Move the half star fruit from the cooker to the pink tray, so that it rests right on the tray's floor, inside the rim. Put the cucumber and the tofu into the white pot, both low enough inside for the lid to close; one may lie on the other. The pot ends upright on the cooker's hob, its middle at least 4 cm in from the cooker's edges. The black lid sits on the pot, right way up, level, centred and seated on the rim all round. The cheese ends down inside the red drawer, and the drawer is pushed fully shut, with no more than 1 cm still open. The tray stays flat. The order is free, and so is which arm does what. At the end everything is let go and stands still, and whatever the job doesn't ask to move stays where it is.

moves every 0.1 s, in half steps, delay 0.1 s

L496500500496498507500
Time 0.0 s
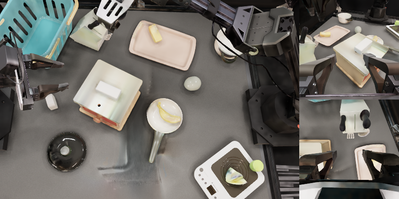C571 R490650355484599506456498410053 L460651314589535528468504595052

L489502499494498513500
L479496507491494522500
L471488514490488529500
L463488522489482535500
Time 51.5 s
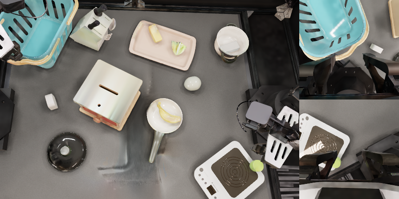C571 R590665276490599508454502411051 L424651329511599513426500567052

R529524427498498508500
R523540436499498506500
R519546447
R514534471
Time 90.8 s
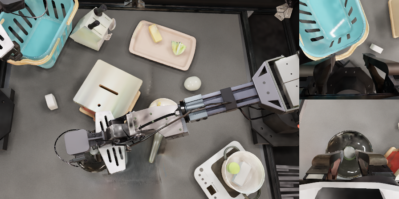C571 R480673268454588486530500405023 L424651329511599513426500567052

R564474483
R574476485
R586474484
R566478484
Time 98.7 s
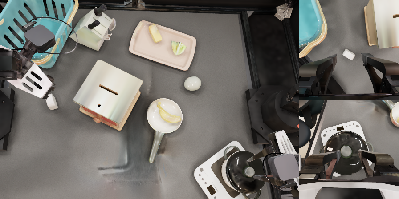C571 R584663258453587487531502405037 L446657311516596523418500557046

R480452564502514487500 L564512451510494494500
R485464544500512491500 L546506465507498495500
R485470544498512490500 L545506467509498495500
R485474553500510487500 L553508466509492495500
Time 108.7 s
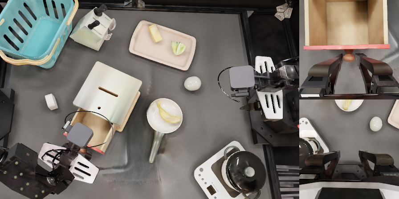C571 R574650301483598500505501400038 L470684270518590540410499543023

L496502500
hold
hold
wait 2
R487506518500510500508 L499500502502500501519
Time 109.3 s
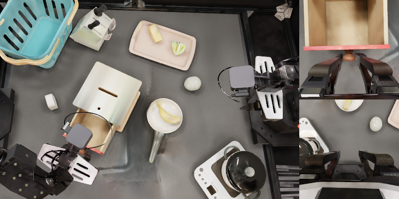C571 R574650301483598500505501400038 L470684269518590539410499543023

R474512534499518497508 L499500502500500500519
R463518553499524497505 L499500502500500500513
R456520561499528497500
R453522564499530497500 L503498504
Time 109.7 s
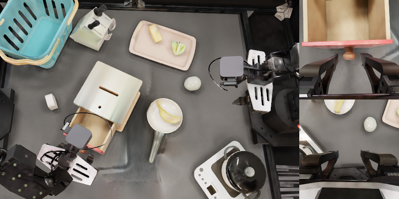C571 R570653307484599502494501400045 L469684269518590539410499543041

R452522565498530495500 L502482501
R453522564498530495500 L503466499500502500500
R453520564497530496500 L504454496
R451520563499530497500 L509442478494512499500
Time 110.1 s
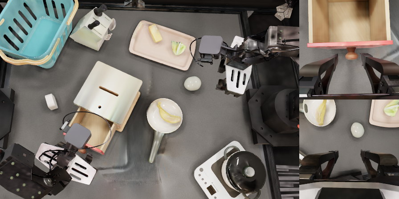C571 R562657319488599504477501403045 L468682269517590540410498544042

R452520565499532497500 L510436462491522500500
R453520564499532497500 L510430453488526501500
R454520566499532497500 L507436450487528503500
R454518566498530499500 L507442450487528503500
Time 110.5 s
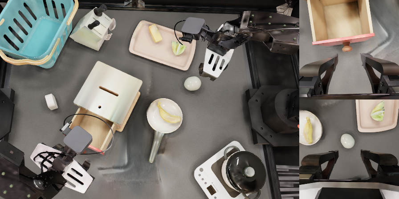C571 R554662330492600504458501409045 L469673264519592534417497555042

R452518565498530499500 L507446450488526501500
R452518565498532499500 L509448451490526502500
R453516564498532499500 L509450451489528504500
R453516564499530497500 L507450450489528504500
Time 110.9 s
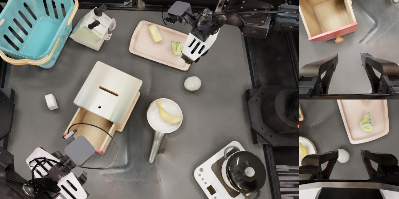C571 R546666342495600504442500419045 L469666257520595525427497569042

R454514566498530499500 L509448451489528504500
R453514564496530498500 L507450450489528504500
R454512566498530499500 L507450450489526504500
R456516563496530498500 L507448450489526504500
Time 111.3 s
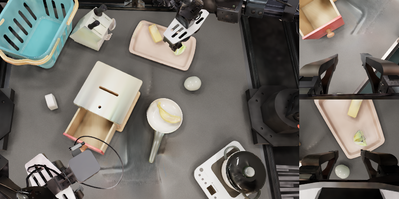C571 R538671354498600503428501431045 L469659249519597517441497580042

R454514562498530499500 L507450450490528506500
R456512561498530499500 L508454453493526505500
R469502540500520500500 L506468465494518504500
R476506531499516502500 L506482479496508500500
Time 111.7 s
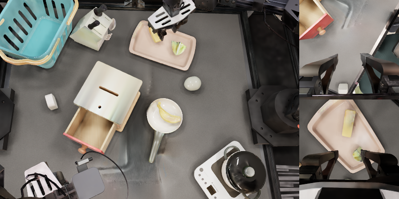C571 R530676365501600501417501444045 L470652242516598510454498589042

R479510525501514503500 L508488488
R478510522501512503500 L509492491
R480504522501510503500 L506492492
R485500517501510503500 L508492493
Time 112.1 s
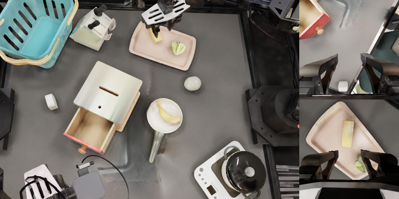C571 R527680369501600500413501451045 L470651241516598509456499590042

R488496514501508503500 L506492492
R488494510501506503500 L505494494
R489492508501506503500 L504496497
R490492511501506503500
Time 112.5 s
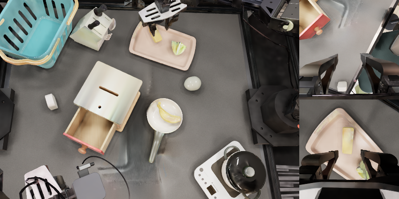C571 R525683372501600500411501454045 L470650240517598508456500590042

R490492511501506503500
R492488507501506503500
R496484504
R496480500
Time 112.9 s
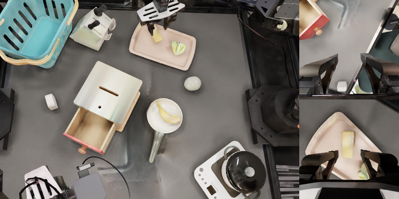C571 R524685373502600499410501456045 L470650240517598508456500590042

R496480500
R496478500
R496480498
R496480500
R495480502
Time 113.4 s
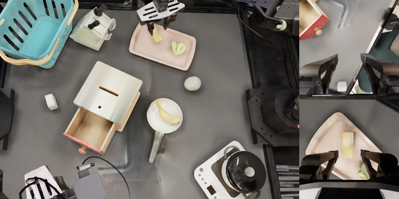C571 R524685373502600499410501457045 L470650240517598508456500590042

R497482501
R497484501
R497490501
hold
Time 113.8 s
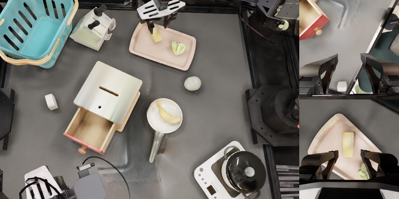C571 R524683373501600500409501458045 L470650240517598508456500590042

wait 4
R497512501
R496522503
R496530504500502500500
R498538504
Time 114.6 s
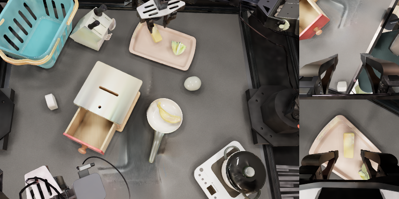C571 R523683374499600501409500458045 L470650240517598508456500590042

R502546501
R504542497
R508540497496500494500
R509540495496500494500
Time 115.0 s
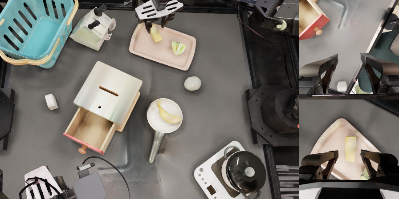C571 R522685375498600502409499458045 L470650240517598508456500590042

R509544495496500494500
R509546495496500494500
R510544494496500494500
R512538495496500494500
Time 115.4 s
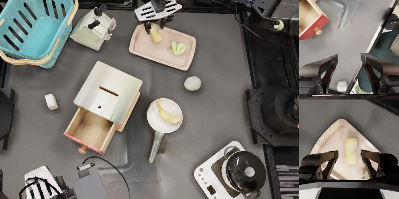C571 R521687375498600502409499458045 L470650240517598508456500590042

R512536493496500494500
R515534492496500494500
R515534492495500493500
R514530494496500494500
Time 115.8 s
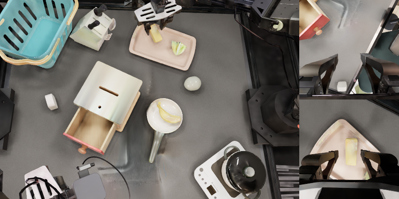C571 R521688375497600502409498458045 L470650240517598508456500590042

R513530495496500494500
R512524495496500494500
R506514496
R504508500
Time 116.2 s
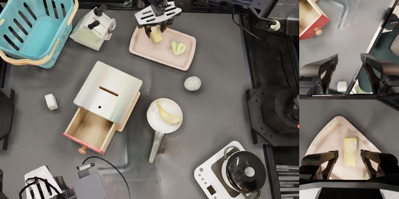C571 R523691374500600501409500458045 L470650240517598508456500590042

hold
hold
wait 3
R499498502502500501492
R500498500502500501492
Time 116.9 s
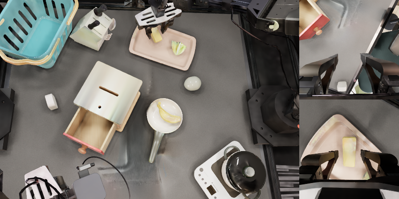C571 R523692374501600500409501458044 L470650240517598508456500590042

R498498499499500502484
R500498500499500502484
R500496500499500502484
R502498501500500500484
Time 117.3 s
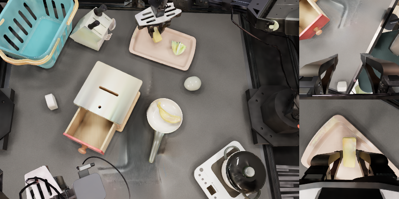C571 R523692374501600500409501458025 L470650240517598508456500590042

R500498500500500500485
R500498500500500500492
R500498500500500500492
R500498500500500500492
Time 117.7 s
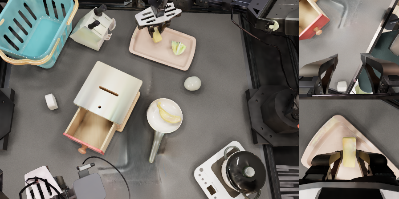C571 R523692374501600500409501458024 L470650240517598508456500590042

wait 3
R500476496
R499456493
R495422469501504503490
R492398445500506504490
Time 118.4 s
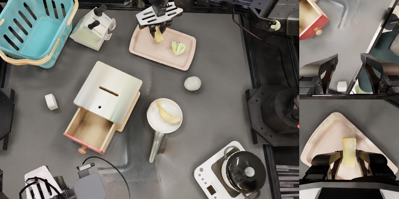C571 R524689373502600499409502459024 L470650240517598508456500590042

R487386418499506506490
R488392403498504504490
R491396402498506504490
R492400403496506503490
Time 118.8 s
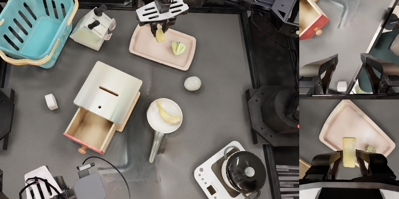C571 R523671361500600499407500464024 L470650240517598508456500590042

R492402403496506503490
R489402401498508504490
R474406400500512504490
R458406399502516505490
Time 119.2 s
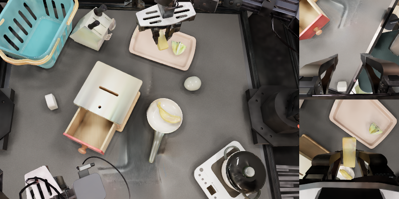C571 R522655345500600497404499470024 L470650240517598508456500590042

R448426412504518502490
R443446425504518500490
R440464437505520498490
R458484459504512497490
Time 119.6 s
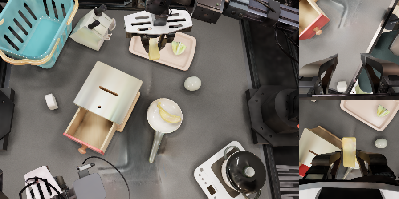C571 R514643331499600499401499483024 L470650240517598508456500590042

R456496458503512499490
R444500455504520500490
R434502440504522500490
R452504452503512499490
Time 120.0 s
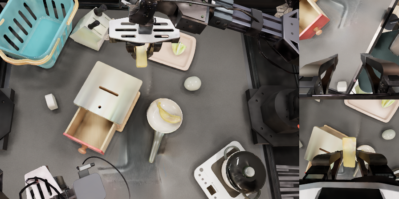C571 R506641324500600501400500495024 L470650240517598508456500590042

R454512453501512503490
R448520452501518507490
R439528439500520509490
R456518449501510507490
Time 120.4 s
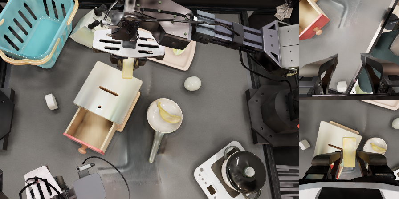C571 R498642316498600502400498507024 L470650240517598508456500590042

R456524449500510509490
R451532449500514513490
R443542443501518516490
R460532451501510512490
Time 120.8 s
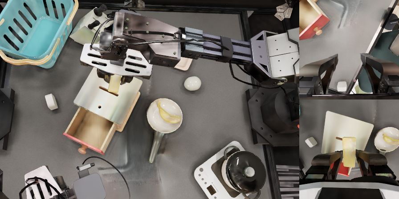C571 R491646308491600502402491516024 L470650240517598508456500590042

R465538449502508510490
R460546449502512510490
R454556439501516512490
R468544453501510507490
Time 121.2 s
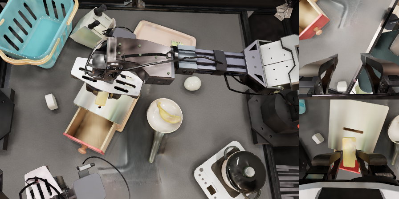C571 R484651301483599503405483525024 L470650240517598508456500590042

R469538455503508508490
R469538460503510508490
R469536460503508508490
R470530461503506508490
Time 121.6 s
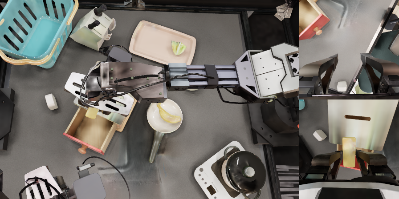C571 R479658294479598505408478532024 L470650240517598508456500590042

R475518470503504508490
R478516473503504508490
R480512477502504505490
R482512478502502505490
